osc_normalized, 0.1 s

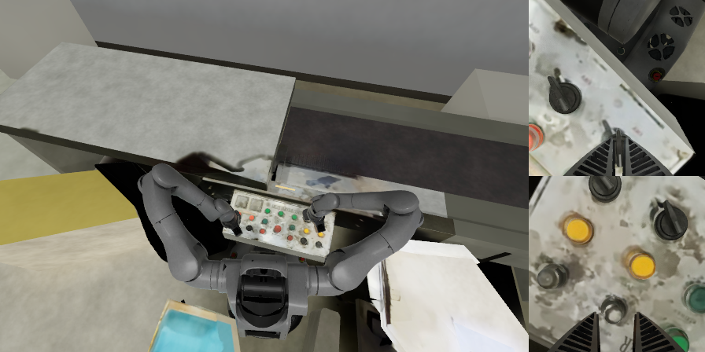R 389 -223 60, 21 0 -98, -31 95 -6, 34. L 342 182 31, 16 -2 -99, -56 82 -11, 8. Camera -122 -12 1354, 51 3 -86, 5 -100 -1

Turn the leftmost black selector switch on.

[-0.006, -0.020, -0.001, -0.036, 0.005, 0.067, 0.40, 0.004, 0.010, 0.005, 0.000, 0.000, 0.000, 0.86]
